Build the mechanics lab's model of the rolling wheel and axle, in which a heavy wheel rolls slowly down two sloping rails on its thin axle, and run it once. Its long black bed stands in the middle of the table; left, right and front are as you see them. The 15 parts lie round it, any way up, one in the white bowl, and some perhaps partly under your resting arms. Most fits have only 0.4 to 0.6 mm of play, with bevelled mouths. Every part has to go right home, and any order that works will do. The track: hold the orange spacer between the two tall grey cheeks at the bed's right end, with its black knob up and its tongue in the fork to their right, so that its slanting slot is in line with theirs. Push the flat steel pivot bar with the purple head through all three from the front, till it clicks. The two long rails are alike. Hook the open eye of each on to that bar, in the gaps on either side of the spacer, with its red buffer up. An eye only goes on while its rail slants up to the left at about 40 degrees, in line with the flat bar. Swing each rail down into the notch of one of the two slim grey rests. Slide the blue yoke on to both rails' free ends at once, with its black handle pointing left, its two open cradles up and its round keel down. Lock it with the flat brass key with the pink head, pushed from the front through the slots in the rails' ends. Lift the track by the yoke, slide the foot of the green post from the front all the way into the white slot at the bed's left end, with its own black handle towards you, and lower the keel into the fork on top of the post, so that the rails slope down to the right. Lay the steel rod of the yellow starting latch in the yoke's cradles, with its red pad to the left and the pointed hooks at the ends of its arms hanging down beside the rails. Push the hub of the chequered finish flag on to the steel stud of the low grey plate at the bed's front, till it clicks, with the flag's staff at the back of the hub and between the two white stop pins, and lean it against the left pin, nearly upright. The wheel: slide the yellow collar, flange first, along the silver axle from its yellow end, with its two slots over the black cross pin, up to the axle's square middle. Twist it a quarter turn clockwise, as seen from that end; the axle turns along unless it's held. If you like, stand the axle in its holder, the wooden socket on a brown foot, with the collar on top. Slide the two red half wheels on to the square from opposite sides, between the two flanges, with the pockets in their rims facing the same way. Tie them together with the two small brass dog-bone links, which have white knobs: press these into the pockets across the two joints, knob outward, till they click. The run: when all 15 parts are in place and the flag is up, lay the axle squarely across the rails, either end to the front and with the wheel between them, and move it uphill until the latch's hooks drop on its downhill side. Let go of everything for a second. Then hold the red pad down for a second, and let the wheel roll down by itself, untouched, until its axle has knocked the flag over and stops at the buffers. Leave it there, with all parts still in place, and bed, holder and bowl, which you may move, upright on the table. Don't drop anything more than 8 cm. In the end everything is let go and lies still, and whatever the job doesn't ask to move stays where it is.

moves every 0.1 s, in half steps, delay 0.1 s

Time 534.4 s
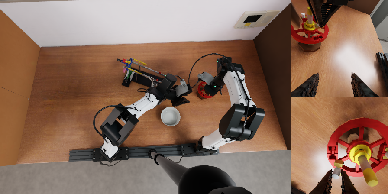C572 R591708324498600498573503568010 L561701309588547493509470405040

R484510502 L494524472489506503500
R484506502 L491522478492504503500
R484502502 L491522478492504503500
R486502500 L491522478492504503500
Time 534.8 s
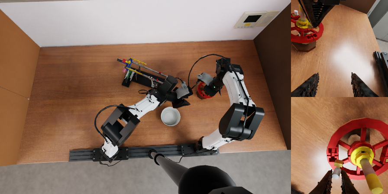C572 R591709324498600498573503569010 L561702309588547492509469405040

R486500500 L491522478492504503500
R489500500 L492518482493504502500
R492500500 L495510487
R494500500 L498506493
